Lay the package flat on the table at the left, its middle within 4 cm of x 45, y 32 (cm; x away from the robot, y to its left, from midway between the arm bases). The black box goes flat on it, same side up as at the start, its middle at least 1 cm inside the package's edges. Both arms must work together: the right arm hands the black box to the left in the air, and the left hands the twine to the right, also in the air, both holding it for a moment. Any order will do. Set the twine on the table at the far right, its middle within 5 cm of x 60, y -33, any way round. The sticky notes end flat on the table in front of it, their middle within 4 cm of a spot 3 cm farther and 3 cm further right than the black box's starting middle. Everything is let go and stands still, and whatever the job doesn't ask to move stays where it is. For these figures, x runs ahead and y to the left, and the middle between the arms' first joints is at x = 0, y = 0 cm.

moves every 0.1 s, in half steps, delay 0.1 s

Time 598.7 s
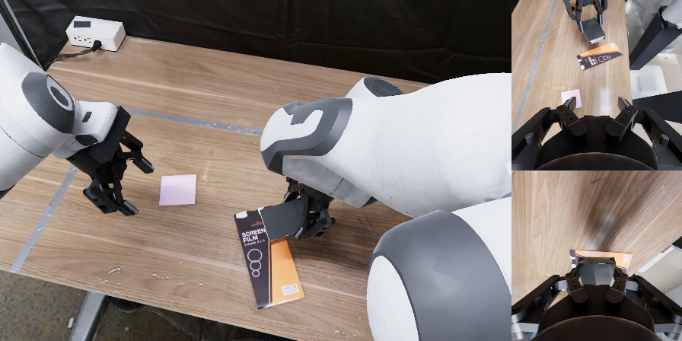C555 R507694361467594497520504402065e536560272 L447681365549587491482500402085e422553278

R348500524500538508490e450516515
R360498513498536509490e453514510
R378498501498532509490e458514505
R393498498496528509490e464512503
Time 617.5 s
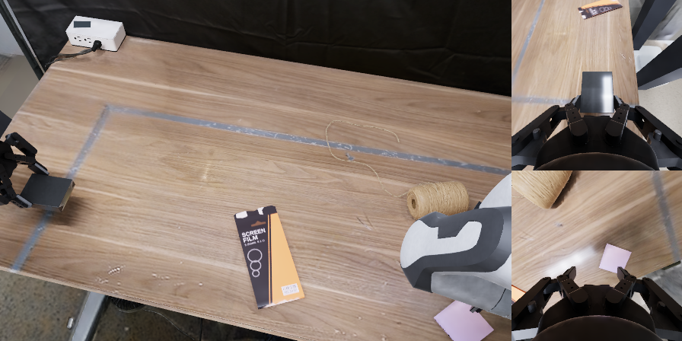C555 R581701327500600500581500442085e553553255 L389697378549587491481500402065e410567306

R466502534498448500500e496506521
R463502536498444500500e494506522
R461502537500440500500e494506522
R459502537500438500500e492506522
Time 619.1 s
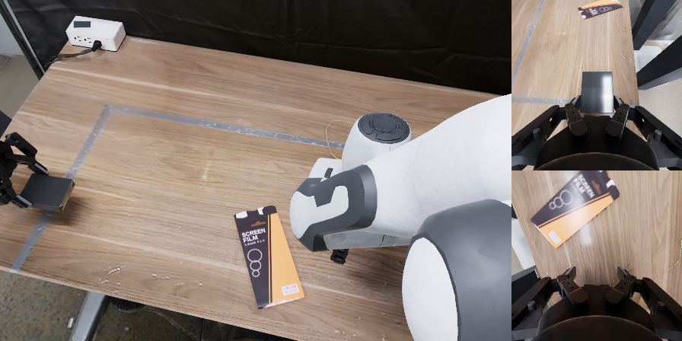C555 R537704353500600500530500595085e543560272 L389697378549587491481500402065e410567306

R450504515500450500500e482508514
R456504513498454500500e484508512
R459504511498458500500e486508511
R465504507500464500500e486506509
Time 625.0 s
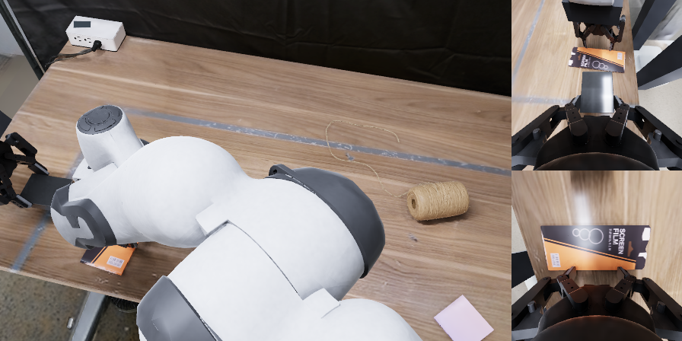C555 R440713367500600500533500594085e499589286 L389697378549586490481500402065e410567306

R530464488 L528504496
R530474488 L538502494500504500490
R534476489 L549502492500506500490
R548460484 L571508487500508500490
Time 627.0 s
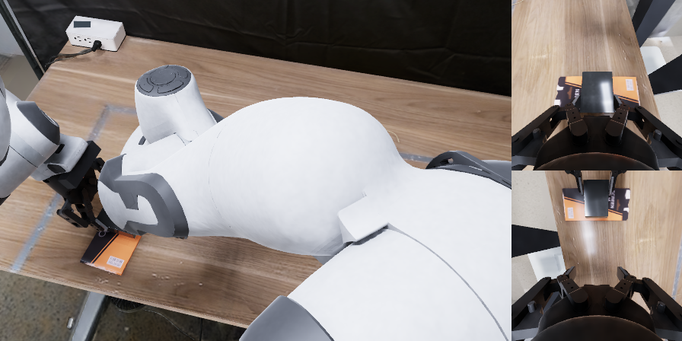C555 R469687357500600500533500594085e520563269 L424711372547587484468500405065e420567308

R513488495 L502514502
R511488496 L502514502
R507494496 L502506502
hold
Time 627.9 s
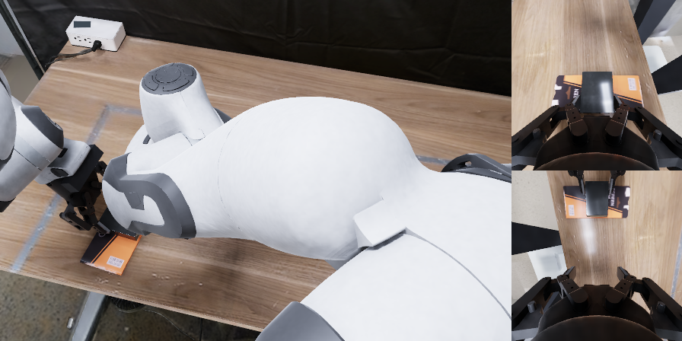C555 R471685356500600500533500594085e521562268 L424714372548587484468500405065e420569309

L500498500500500500521
L500500498498500500514
L478460505
L458422515
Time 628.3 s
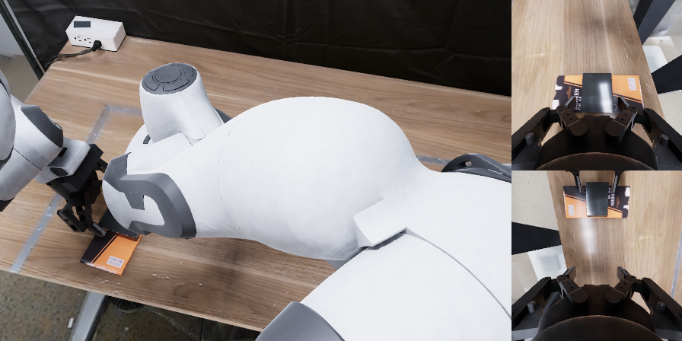C555 R471685356500600500533500594085e521562268 L424712372547587484468500405085e420567307

L441392521
L442400514
L473454506
L496490503
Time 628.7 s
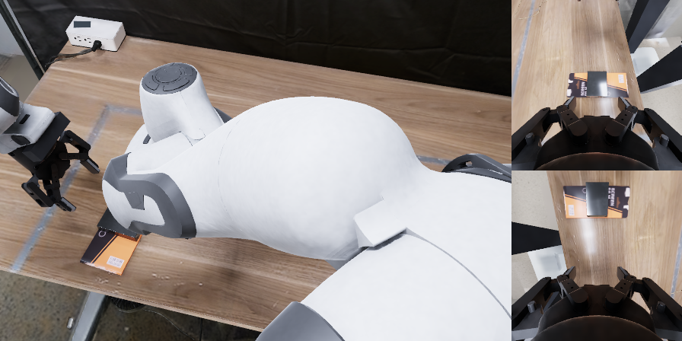C555 R471685356500600500533500594085e521561268 L413693376548586484468500405085e417562300

L506510499
L500506502
hold
hold
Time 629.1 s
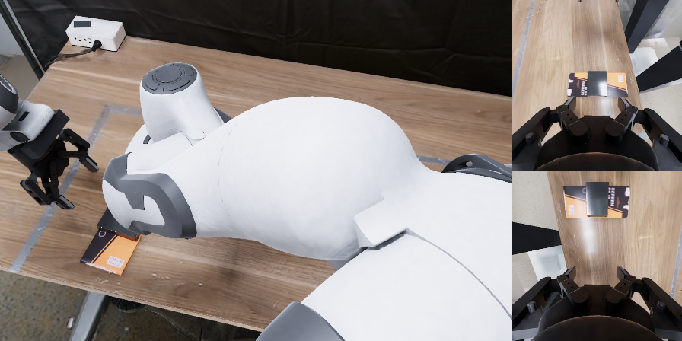C555 R471685356500600500533500594085e521561268 L414694376547587484468500405085e417562300

hold
hold
hold
hold
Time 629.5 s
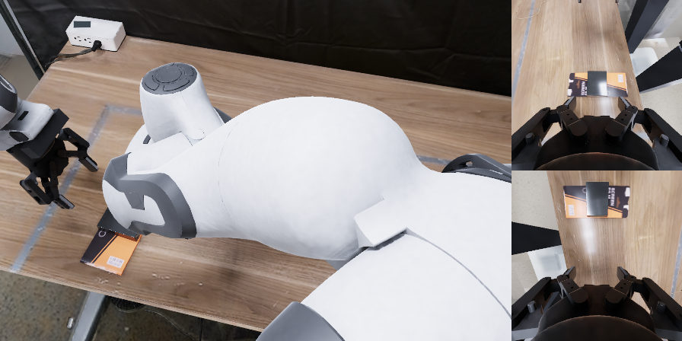C555 R471685356500600500533500594085e521561268 L414694376547587484468500405085e417562300

hold
hold
hold
hold
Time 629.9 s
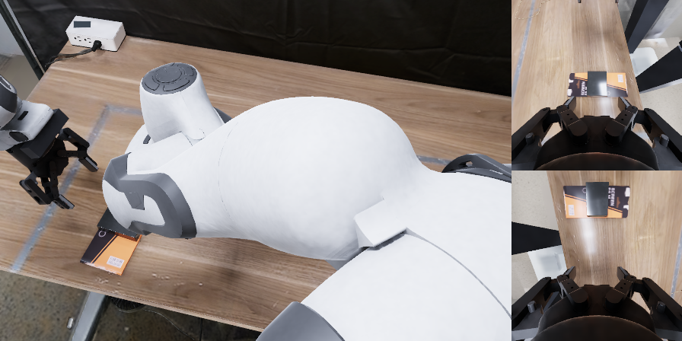C555 R471685356500600500533500594085e521561268 L414694376547587484468500405085e417562300

hold
hold
hold
hold
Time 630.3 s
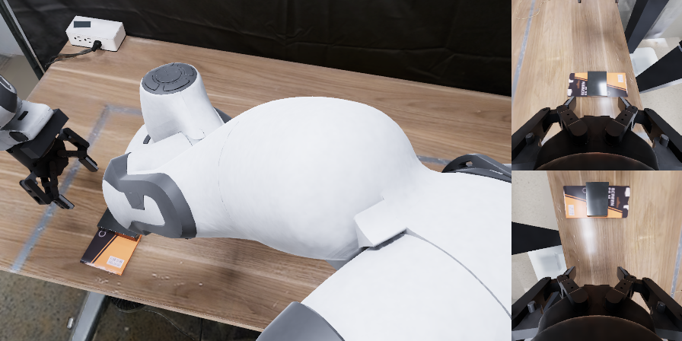C555 R471685356500600500533500594085e521561268 L414694376547587484468500405085e417562300

done
